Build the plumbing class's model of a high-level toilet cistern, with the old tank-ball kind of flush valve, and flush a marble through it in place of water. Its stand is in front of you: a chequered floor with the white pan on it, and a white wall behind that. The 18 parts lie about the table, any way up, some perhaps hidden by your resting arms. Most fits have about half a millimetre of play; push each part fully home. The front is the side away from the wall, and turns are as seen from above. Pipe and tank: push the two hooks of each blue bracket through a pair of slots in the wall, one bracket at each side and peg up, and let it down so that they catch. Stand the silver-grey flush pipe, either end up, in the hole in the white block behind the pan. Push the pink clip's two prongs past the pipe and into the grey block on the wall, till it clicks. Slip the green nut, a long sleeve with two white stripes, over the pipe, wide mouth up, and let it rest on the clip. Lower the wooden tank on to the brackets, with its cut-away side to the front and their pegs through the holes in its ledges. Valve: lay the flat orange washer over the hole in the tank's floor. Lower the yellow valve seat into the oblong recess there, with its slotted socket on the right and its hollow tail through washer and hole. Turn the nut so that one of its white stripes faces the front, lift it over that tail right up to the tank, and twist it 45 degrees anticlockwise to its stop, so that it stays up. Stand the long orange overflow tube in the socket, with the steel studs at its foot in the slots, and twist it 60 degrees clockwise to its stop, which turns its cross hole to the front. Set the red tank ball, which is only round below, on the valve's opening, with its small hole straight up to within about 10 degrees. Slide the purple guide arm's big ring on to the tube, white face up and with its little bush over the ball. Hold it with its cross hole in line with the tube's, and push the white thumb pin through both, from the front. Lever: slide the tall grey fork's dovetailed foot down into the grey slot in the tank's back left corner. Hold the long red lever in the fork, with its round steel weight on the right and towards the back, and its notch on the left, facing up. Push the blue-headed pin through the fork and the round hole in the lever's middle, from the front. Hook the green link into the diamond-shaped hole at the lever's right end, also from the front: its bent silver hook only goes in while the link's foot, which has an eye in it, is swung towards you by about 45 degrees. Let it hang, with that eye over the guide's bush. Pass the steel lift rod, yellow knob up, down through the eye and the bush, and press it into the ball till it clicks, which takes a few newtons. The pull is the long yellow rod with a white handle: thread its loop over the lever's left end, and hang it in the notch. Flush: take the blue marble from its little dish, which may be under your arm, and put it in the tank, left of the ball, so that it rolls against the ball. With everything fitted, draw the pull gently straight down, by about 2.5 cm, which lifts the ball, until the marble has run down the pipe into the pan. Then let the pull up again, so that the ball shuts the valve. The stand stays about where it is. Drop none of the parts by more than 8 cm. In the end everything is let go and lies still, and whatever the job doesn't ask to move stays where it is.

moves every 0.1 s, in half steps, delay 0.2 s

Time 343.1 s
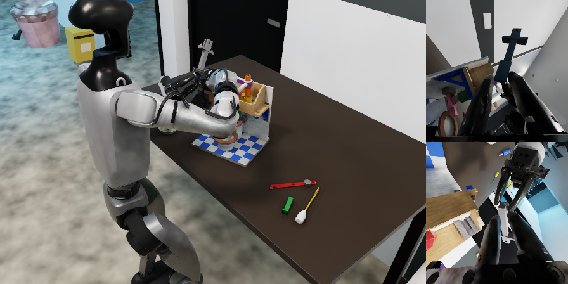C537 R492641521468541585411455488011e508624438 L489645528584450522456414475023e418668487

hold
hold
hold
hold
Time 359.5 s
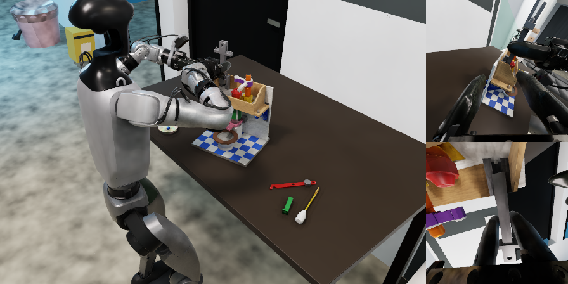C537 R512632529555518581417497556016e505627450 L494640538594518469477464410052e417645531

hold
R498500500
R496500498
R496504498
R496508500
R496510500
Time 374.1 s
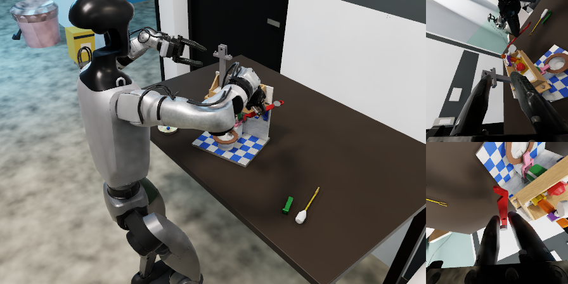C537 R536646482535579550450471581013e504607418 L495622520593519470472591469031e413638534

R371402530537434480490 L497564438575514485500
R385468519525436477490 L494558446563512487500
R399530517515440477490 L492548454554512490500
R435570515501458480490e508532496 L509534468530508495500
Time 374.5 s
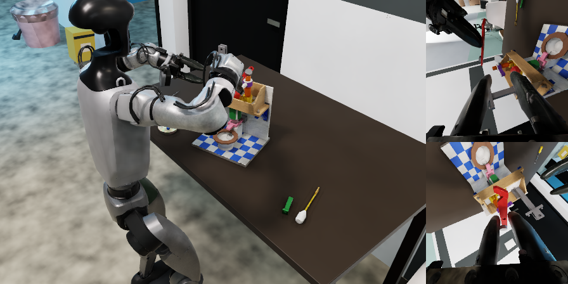C537 R515627488518562577421462548013e499602411 L495632507593525472481595524031e413639533

R463572516497474480490e518540507 L527524479512504497500
R485554515497486484490 L526516493
R496538510497492486490 L512514503
R500520506500496492490 L504508506
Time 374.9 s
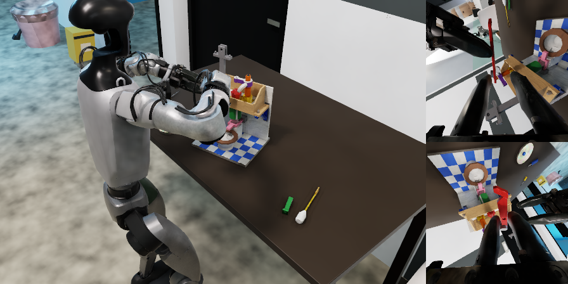C537 R504640489504562579409470528013e499606409 L497637501592526471487590542031e416641532

R500510504 L502504502
R500500504 L502504502
R498498504 L502502502
R498496504
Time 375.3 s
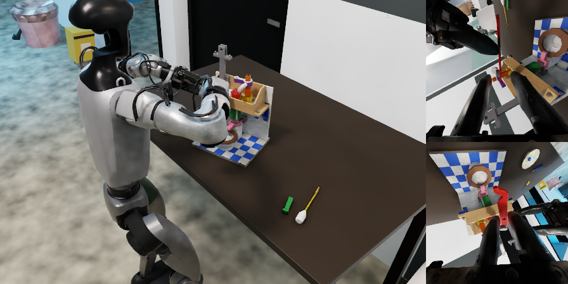C537 R503644490505562578407475527013e500608410 L498638501592527472486590542031e417642532

R498498504
R498496504
R500496502
R500496502
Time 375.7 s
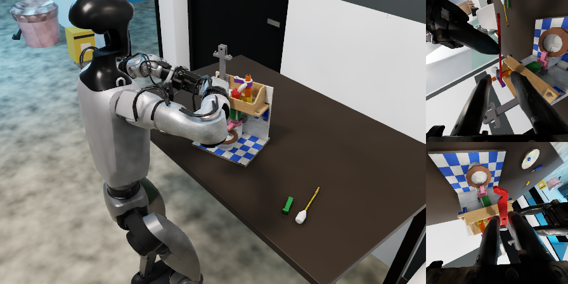C537 R503644490505562578407474526013e500609410 L498638501592527472486590541031e417642532

hold
hold
hold
L516502495
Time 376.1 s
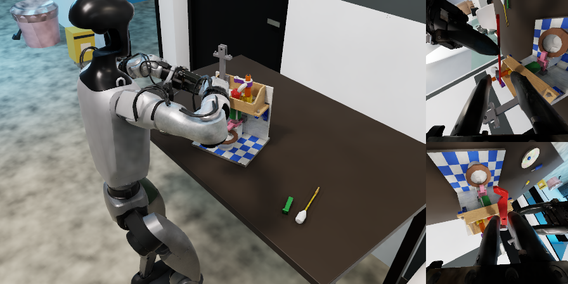C537 R503643490505562578407474526013e500609410 L498638501592527472486590541031e418642532

L532504489500498502500
L542508488
L540514490
L534516494
L530510495
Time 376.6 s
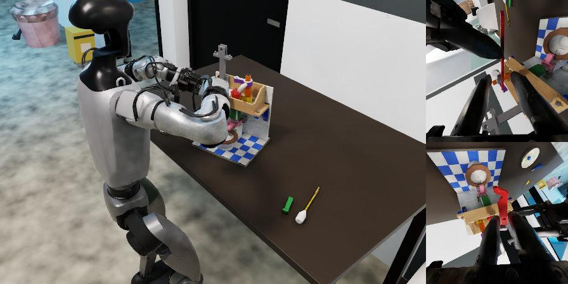C537 R503643490505562578407474526013e500609410 L503639499592528472485590540031e423644531

L522506497
L516502497
L508498498
L504492498
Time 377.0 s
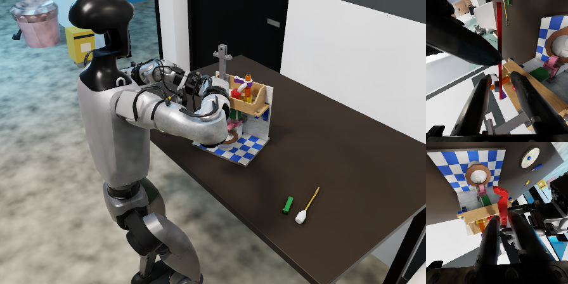C537 R503643490505562578407474526013e500609410 L508642498592529473483590541031e428646530

L502492498
L502492498
L502492498
L502492498
L500494498
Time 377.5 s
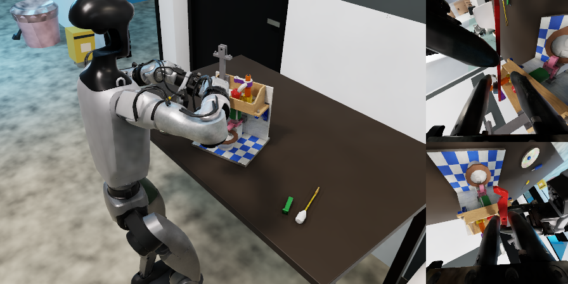C537 R503643490505562579407474526013e500609410 L508642498592529473483590541031e429646530

L500496500
hold
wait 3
L500498500500502500469
L500500500500502500469
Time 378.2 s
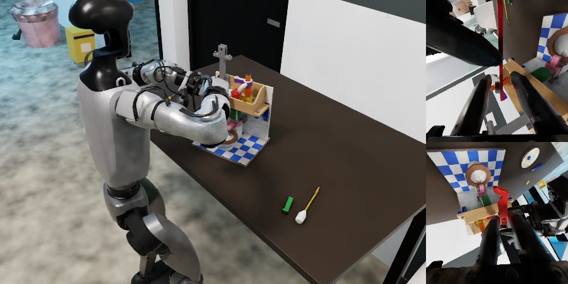C537 R503643490505562579407474526013e500609410 L509642498592528473484590541031e429646530

L500500500500500500484
hold
hold
hold
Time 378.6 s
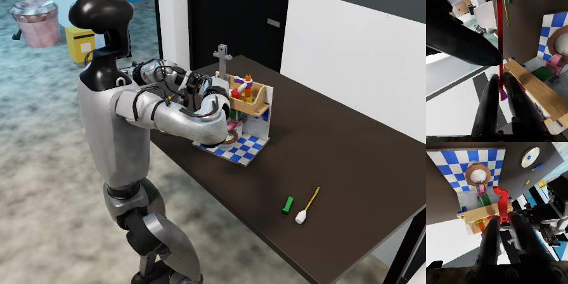C537 R503643490505562579407474526013e500609410 L509641498592528473485590542005e429645530

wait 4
R500500500498500500530
R500500500500500500530
R502502498498502500522
R502504498498502500505
hold
hold
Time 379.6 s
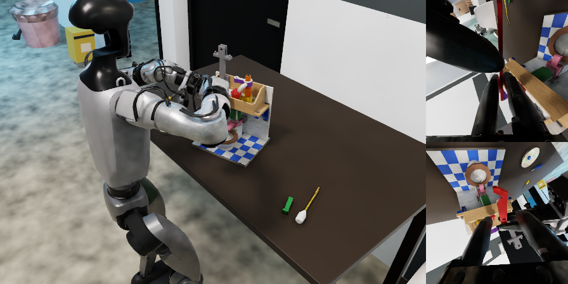C537 R503643490505562578407475526042e500609410 L509641498592528473485590541005e429646530

hold
hold
hold
R498492490
R497486480
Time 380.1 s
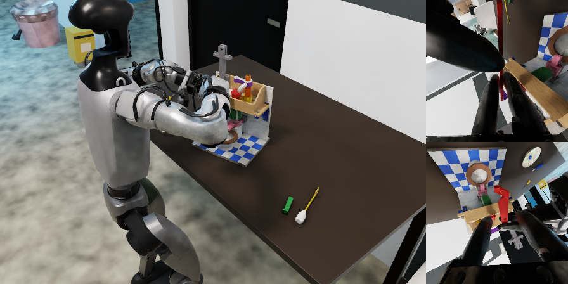C537 R504643490506562578407475527042e500608410 L509641498592528473485590541005e429646530

R497478474
R495474472
R495474472
R495474472
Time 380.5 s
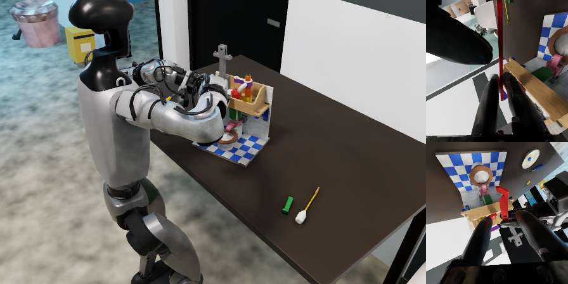C537 R504641487507563578407476527042e498606408 L509641498592528473485590541005e429646530

R495484482 L490518490489502515496
R496494492 L481536483477504527496
L464552464460506546496
L454556448446508556496
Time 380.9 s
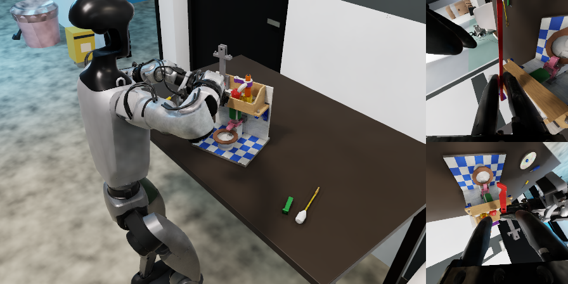C537 R503637482506562578407476527042e492601404 L508643497591531472481590539005e429646529

L443546434439512561496
L437536433435514561496
L435514431432514557496
L435496429428514553496
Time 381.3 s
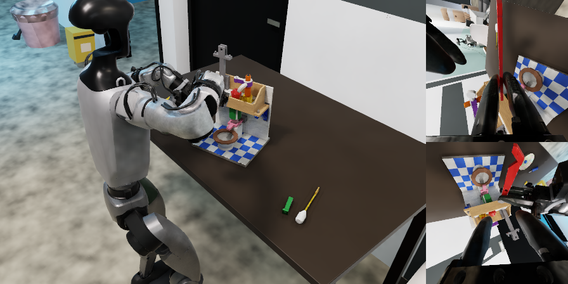C537 R503637482505562578407475526042e492601404 L500653489576548456452587512005e427650527

L439468433424514547496
L441452437422516544496
L452428450417514534496
L458412462415510528496
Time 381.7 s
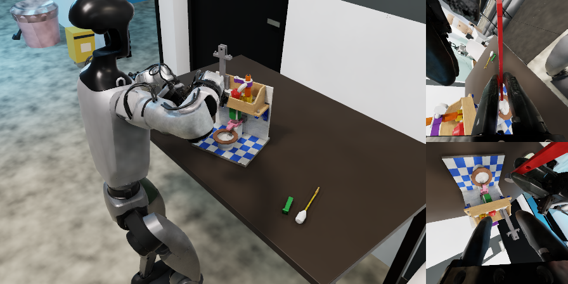C537 R503637482506562578407475527042e492600404 L489651478558543430428566481005e426654523

R519476511510510504500 L471396485413504516496
R535452522520520509500 L480386503412502508496
R540418544537530526500 L487388533412498498496
R533394561550532542500 L492392552414494492496
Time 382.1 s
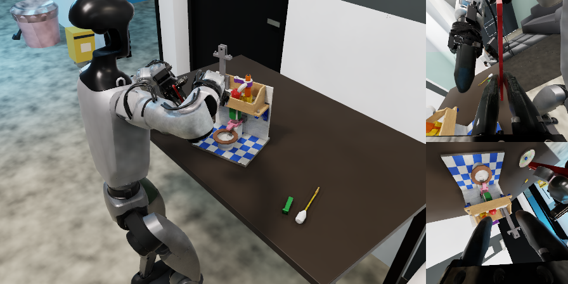C537 R505635483508560580408473529042e492601404 L484636473552509415420539455005e426660517

R509402566555522560500 L495410576415488486496
R487420561555510568500 L494424590417486480496
R468444549551500572500 L489452609419482472496
R460456542551494574500 L483472617422478467496
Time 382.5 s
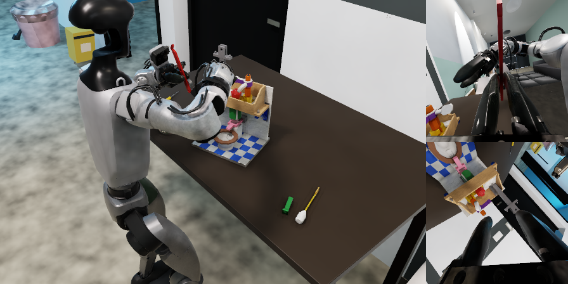C537 R508620493508538592425442530042e496604406 L484618484557462427426514434005e426665507

R455468528549490574500 L480498597439478471496
R457474516547492574500 L479512573455480476496
R470482507530494547500e506540502 L485510533477490485496e491502476
R476484497532496549500e502542498 L489508515487496489496
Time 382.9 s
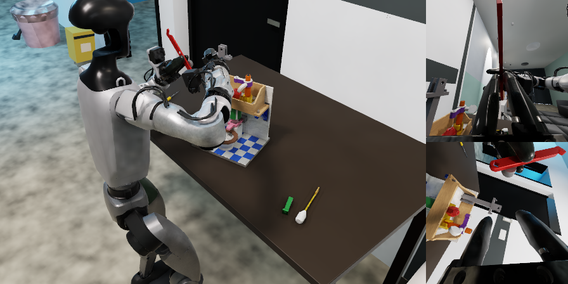C537 R502614500496509599460408506042e499610408 L482614504558428462439492421005e425668495

R484484495523496529500e500528496 L492502496494502492496e490500498
R480486491530496543500 L492506500492500490496
R477492481539498556500 L494502494494504492496
R479502469543502572500 L496500492496504494496
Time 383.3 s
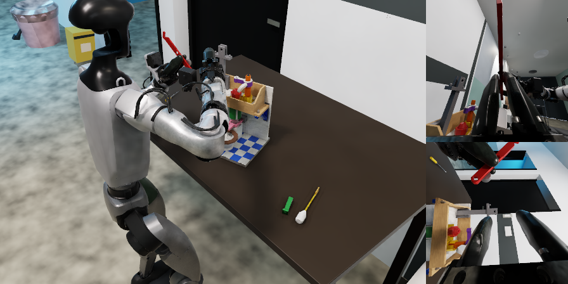C537 R500613500496491600488401490042e499617408 L480617510557422474445488417005e423668492

R464528466535496574500 L495496486498506496496
R449552470529488573500 L497496486500506496496
R431560487514476551500 L497494486500506496496
R420552502503468528500 L497494484500508496496
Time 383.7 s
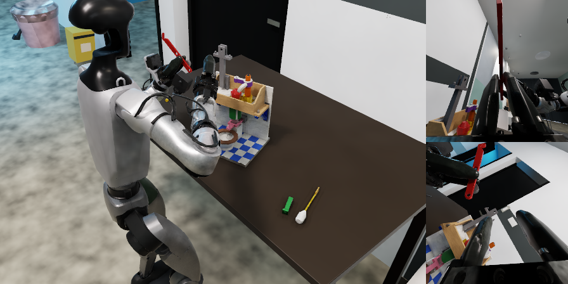C537 R497618495508470595530410469042e496626405 L480618511556421476446487417005e423668491

R432536507499470512500 L497494488500506496496
R446528504498476506500 L498496492
R464512502500484502500 L500498496
R474502501500490502500
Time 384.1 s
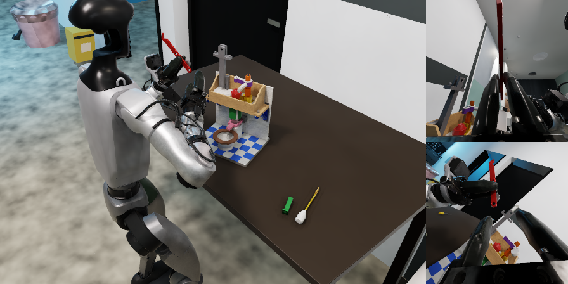C537 R488627495502469595550418472042e494634406 L480617509555420475444488418005e423668491

R480494499502492502500
R480492499502494502500
R480492499504494502500
R482492499502494502500
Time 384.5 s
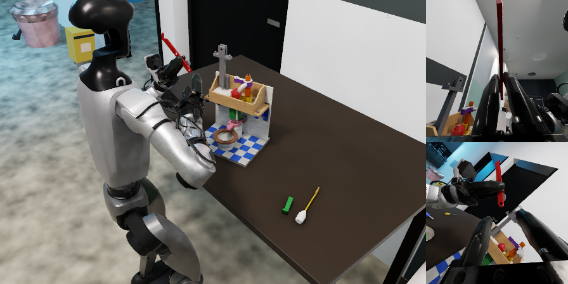C537 R487629495499470595551418475042e493635406 L480617509554420474443488418005e423668491

R488496499
R492496498
R496498500
hold
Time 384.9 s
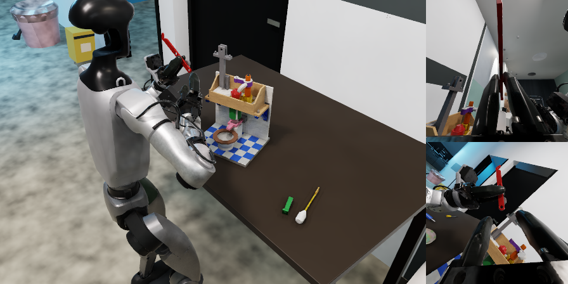C537 R485628495498469595552418475042e493635406 L480617509554420474443488418005e423668491

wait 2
R499494516504498504500
R497490532506498508500
R500490542502500508500
R504494542
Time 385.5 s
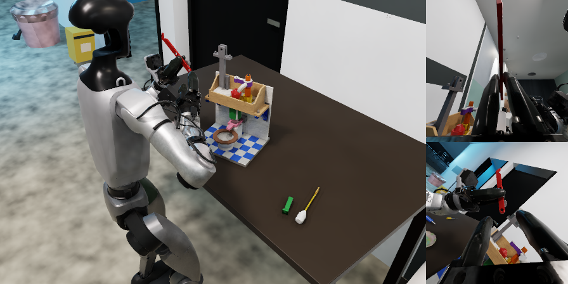C537 R483627496496467594553419474042e494636408 L480617509554420474443488418005e423668491

R506496536
R505496532
R505498524
R505498516
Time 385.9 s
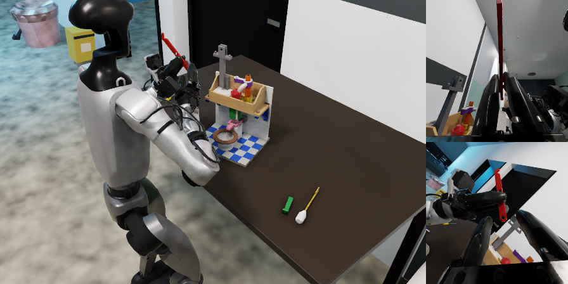C537 R483625503496466594555421474042e496641415 L480617509554420474443488418005e423668491

R504500508
R504500504
R504500504
R502500504
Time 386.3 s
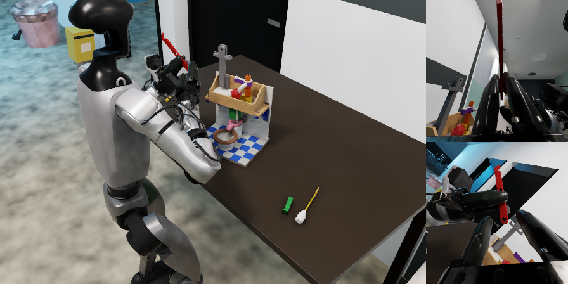C537 R483624506497467594555421474042e497642417 L480617509554420474443488418005e423668491

hold
hold
hold
R502500500500500500460
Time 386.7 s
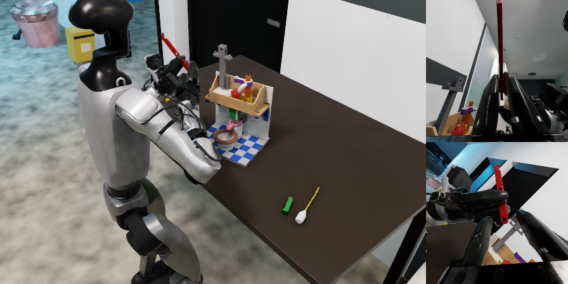C537 R483624506497467594555421474042e497642418 L480617509554420474443488418005e423668491

R502500500500500500460
R500498500502500500473
R500498500500500498487
R500498500500500498487
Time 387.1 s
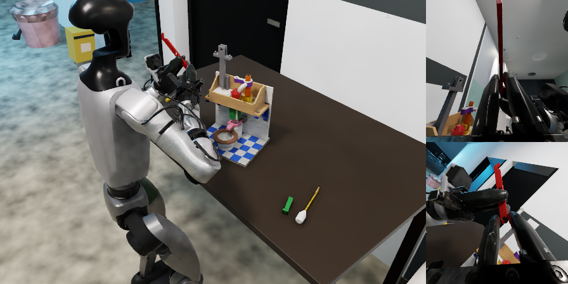C537 R484624506497467594555421474014e497642418 L480617509554420474443488418005e423668491

R500498500500500500487
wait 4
L500500500500500500530
L500500500500500500530
L500500500500500500521
hold
hold
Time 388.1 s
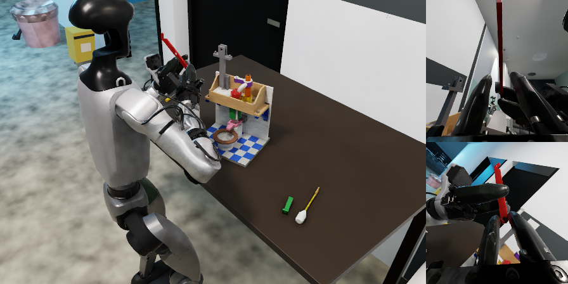C537 R484624506497467595555421474014e497642418 L480617509554420475443488418032e423668491

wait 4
L494510502
L488520507
L483530513
L479532515
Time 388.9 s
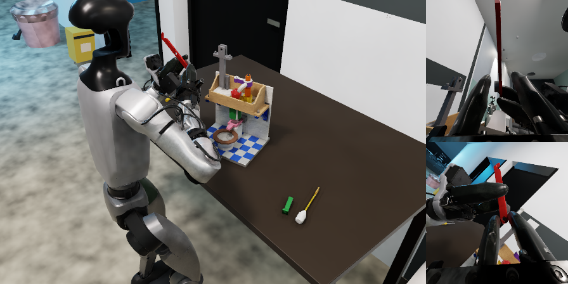C537 R484624506497467594555421474014e497642418 L479617508554420474443488419034e423668491

L477532515
L477532515
R511484520499496484490 L467530531506494506500
R524466539497490468490 L460530548513490513500
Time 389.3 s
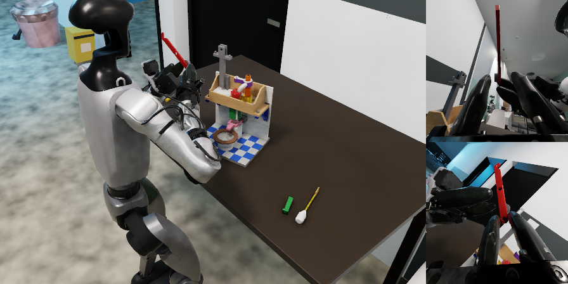C537 R484624506497467594555421474014e497641419 L476623510553420474442488419034e420668491

R553442558490488448490 L451544572525488533500
R577428565485490439490 L448560590530488551500
R597428554483498443490 L456580600527486563500
R606436539482504451490 L467592602517484567500
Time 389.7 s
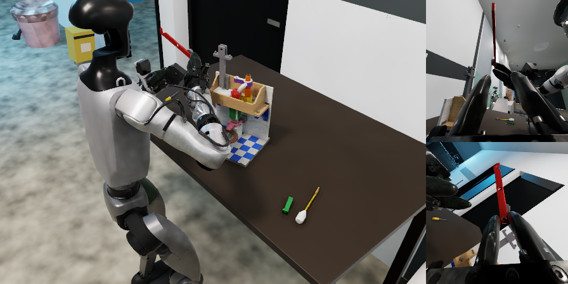C537 R488616514483472594536409480014e503634424 L469630518565432466447491416034e412667497

R611454521480508461490 L470606597513480569500e448456556
R611460511480510465490 L468614596511476568500e456456548
R604480499479510471490 L458614588513474561500
R596496496477510477490 L450614582515474559500
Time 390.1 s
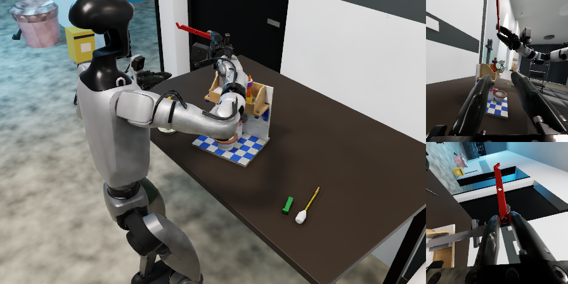C537 R504606521476490597505401491014e508620433 L464647534589469465459482411034e402660510

R576516493477508483490 L433612575521476559500
R560522491479506489490 L423610570525480559500
R536530492488504495490 L407602560529484559500
R518536495 L396596553531488561500e483460527
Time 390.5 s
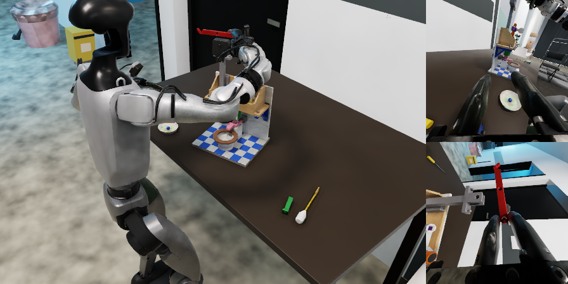C537 R519606520479506598490401504014e509614439 L455668547597507476478478405034e398654515

R508522498 L398574539528494553500e481460523
R504504500 L405560530526498545500
R508490502 L455540516517498525500
R506492500 L496526508509498512500
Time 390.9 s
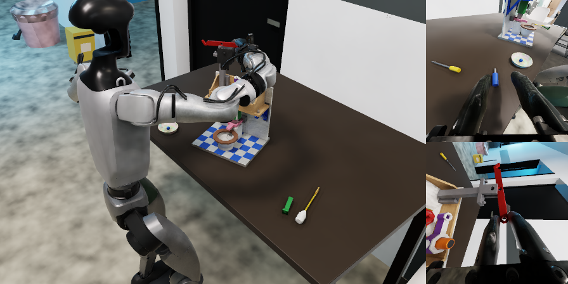C537 R521612519479512597489401509014e508614440 L439684554589542483487488402034e396649519

R508492500 L510508506504498502500
R506490500 L502500508
R506492500 L492496510
R504492500 L493496512504496500500
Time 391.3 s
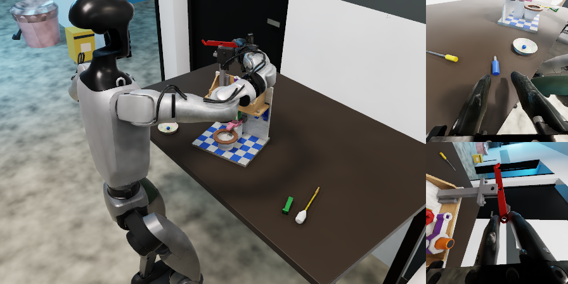C537 R521612519479511597488401509014e508614440 L437689553585550483486491401034e397649520

R502494500 L493494512504496500500
R500496500 L492494510
L494494508
L494496506
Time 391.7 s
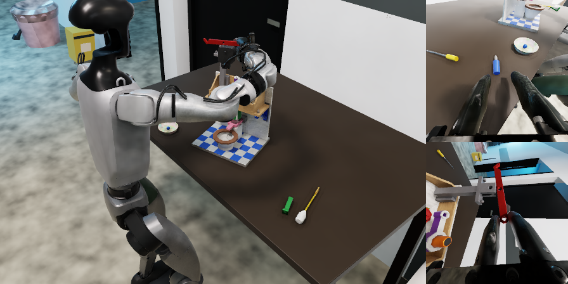C537 R522611519481511598489401509014e508614441 L437689554585550484487491401034e397649520

L498496504
L498498502
hold
hold
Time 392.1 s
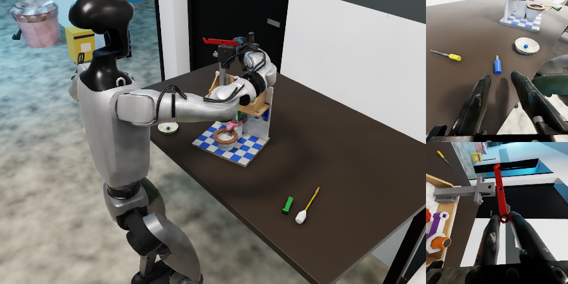C537 R522611519480510597489401508014e508614441 L437689555585550485488492401034e397649520

hold
L516506505500496500505
L532514509500494500505
L540522500
L538528492
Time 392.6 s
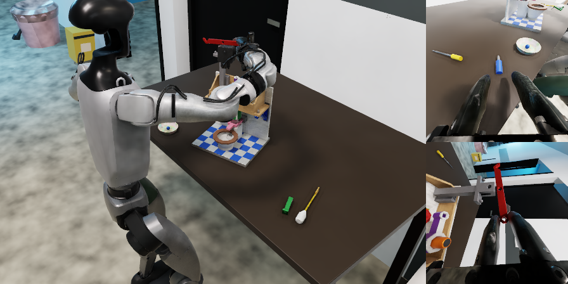C537 R522611519480510597489401508014e508614440 L438689556586550487489493401037e397649520

L534526490
L532522491
L522518491
L516514493
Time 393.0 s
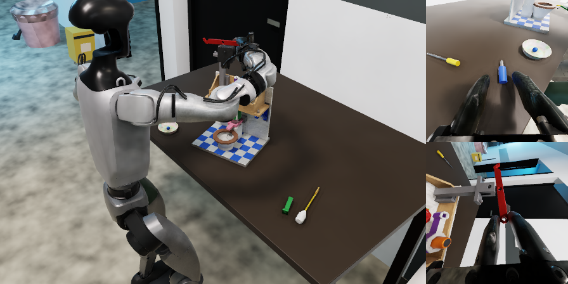C537 R522611519480510597489401508014e508614440 L444692556586550488491493401038e400651520

L510508496
L506508496
L504506494
L504504494
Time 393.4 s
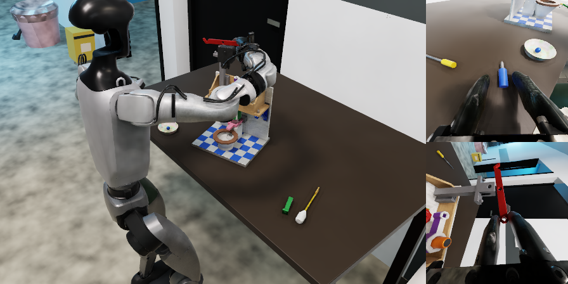C537 R522611519480511597489401508014e508614440 L446693555586550488491493401038e401652520

L506504494
L504504494
L502504496
hold
